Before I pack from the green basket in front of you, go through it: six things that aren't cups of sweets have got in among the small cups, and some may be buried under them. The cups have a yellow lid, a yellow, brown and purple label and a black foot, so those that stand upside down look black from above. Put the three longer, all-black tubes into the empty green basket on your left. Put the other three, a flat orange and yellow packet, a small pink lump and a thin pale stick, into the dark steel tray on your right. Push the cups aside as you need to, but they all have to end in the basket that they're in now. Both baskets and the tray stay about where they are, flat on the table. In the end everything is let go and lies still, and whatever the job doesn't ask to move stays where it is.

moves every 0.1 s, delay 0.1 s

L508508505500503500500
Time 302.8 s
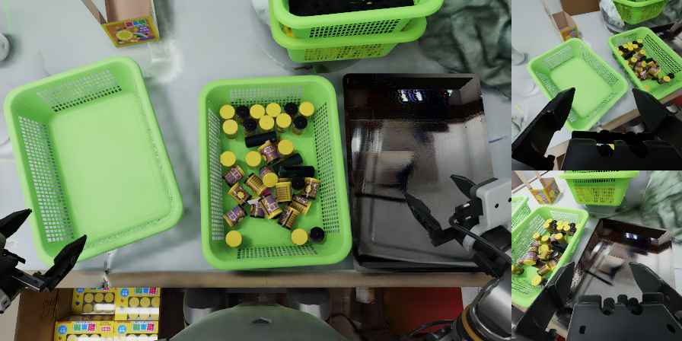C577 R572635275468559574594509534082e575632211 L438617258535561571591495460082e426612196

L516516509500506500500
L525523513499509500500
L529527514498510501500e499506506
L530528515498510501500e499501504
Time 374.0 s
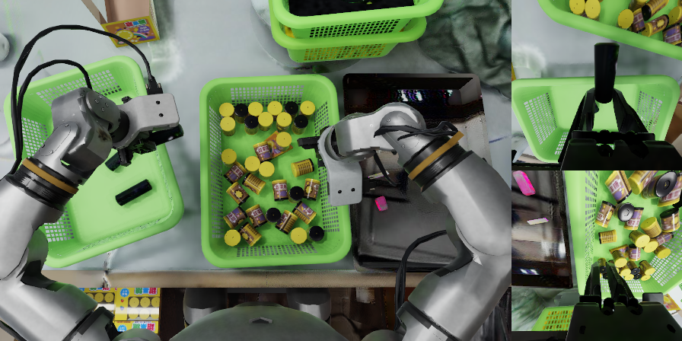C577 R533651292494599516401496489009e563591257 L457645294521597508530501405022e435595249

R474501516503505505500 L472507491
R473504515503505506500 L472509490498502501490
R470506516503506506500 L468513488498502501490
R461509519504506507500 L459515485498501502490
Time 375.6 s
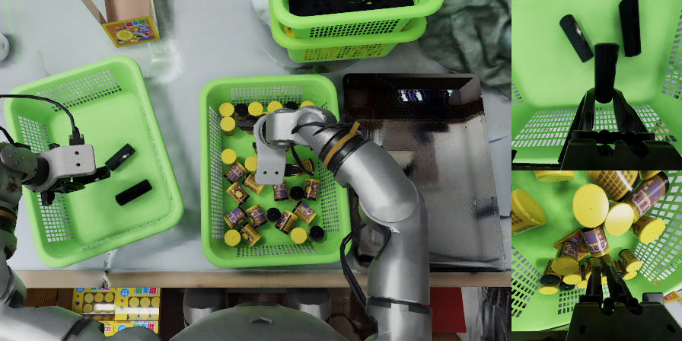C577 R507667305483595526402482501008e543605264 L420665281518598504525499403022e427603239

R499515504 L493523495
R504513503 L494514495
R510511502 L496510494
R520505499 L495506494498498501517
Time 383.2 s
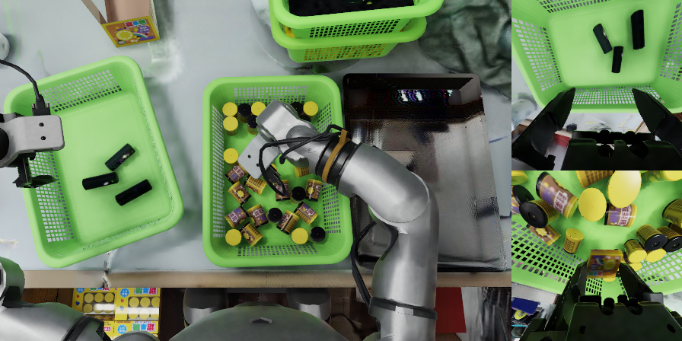C577 R522660300522596516434503575046e545601265 L415644288511599511524508403081e429597241

R495494501
R497496501
R498498500
R499498501
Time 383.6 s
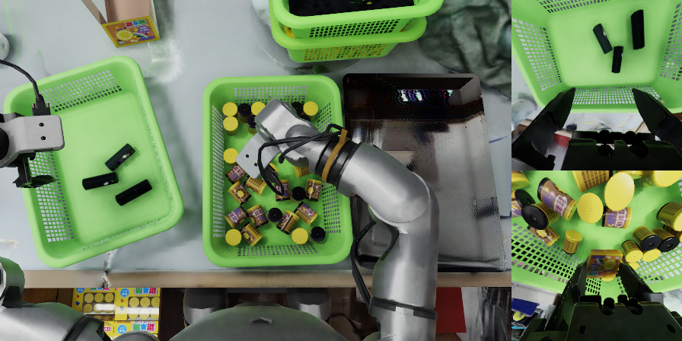C577 R520659300520597516433501575046e545601265 L415644288511599511524508403081e429597241

hold
hold
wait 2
R508492501
R516484503501502499500
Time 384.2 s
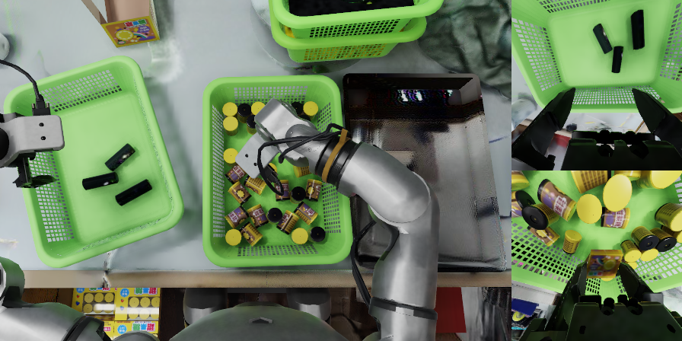C577 R521659300520597516433501575046e546600264 L415644288511599511524508403081e429597241

R530475503501503498500
R538472503500503498500
R541480501500503499500
R538489500499502499500
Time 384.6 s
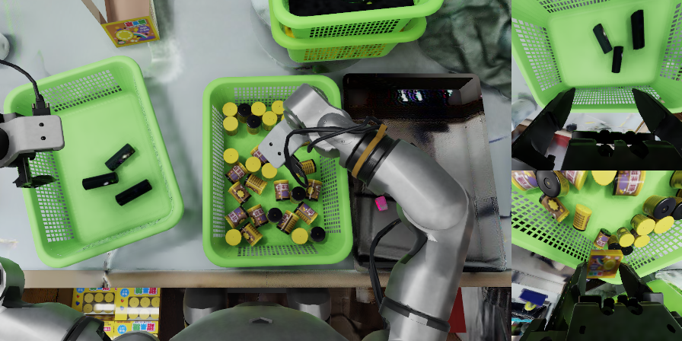C577 R533650302523596517438501578046e553595262 L415644288511599511524508403081e429597241

R535495499500502499500e519490490
R538501499500503499500e518492489
R541507498500503499500
R540509498499503499500
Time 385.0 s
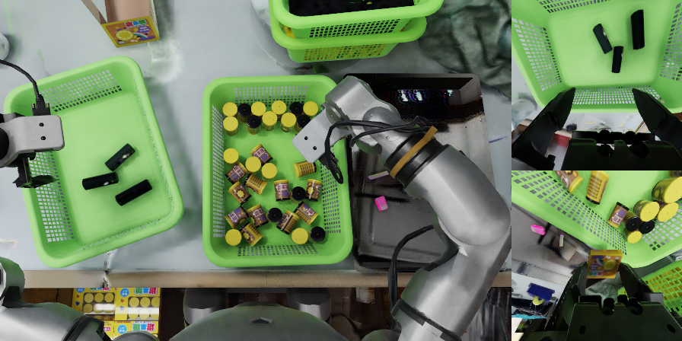C577 R546647303524595517441500581046e561592258 L415644288511599511524508403081e429597241

R540513497499503499500
R540516498500504498500
R540518497501503498500
R540520497501503497500
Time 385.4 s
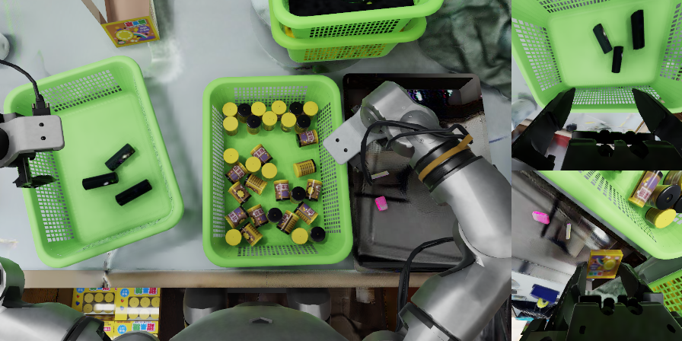C577 R559651302524596516445500583046e567593255 L415644288511599511524508403081e429597241

R541521496501504497500
R539522496501504497500
R539524496501504498500
R537528495500503498500
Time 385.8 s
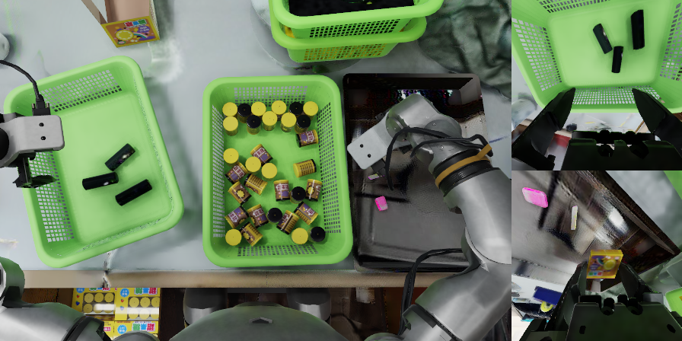C577 R571658301526595516448499585046e570596253 L415644288511599511524508403081e429597241

R533527495500503497500
R523527496500502497500
R517529497
R510526497
